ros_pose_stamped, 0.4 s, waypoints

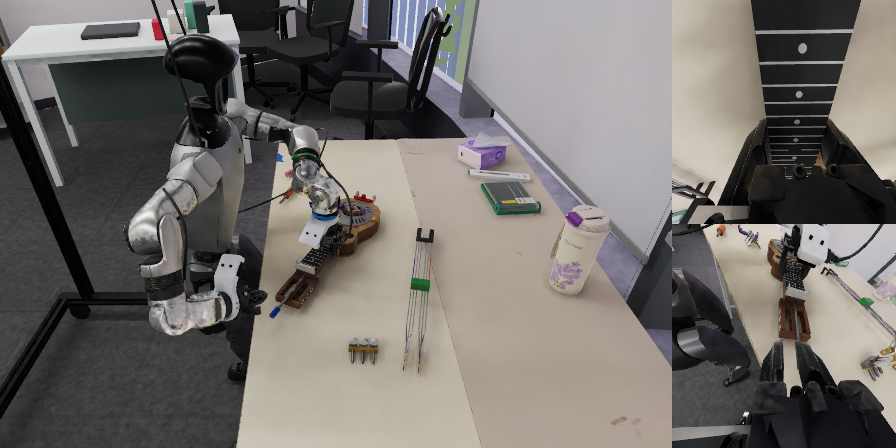R 114 -246 68, 52 72 -46, 85 -45 27, 14. L 246 -60 26, 0 -1 -100, -89 46 0, 44. Camera 257 -963 768, 1 81 -59, 100 -2 0
right_pose: {position: {x: 0.1142, y: -0.2457, z: 0.0684}, orientation: {x: -0.693, y: -0.501, z: -0.492, w: 0.160}}
right_gripper: {position: 0.0144}
left_pose: {position: {x: 0.2456, y: -0.0599, z: 0.0257}, orientation: {x: 0.521, y: -0.854, z: 0.002, w: 0.002}}
left_gripper: {position: 0.0440}

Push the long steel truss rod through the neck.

right_pose: {position: {x: 0.1006, y: -0.2830, z: 0.0538}, orientation: {x: -0.711, y: -0.501, z: -0.478, w: 0.124}}
right_gripper: {position: 0.0129}
left_pose: {position: {x: 0.2457, y: -0.0598, z: 0.0258}, orientation: {x: 0.521, y: -0.853, z: 0.003, w: 0.003}}
left_gripper: {position: 0.0286}
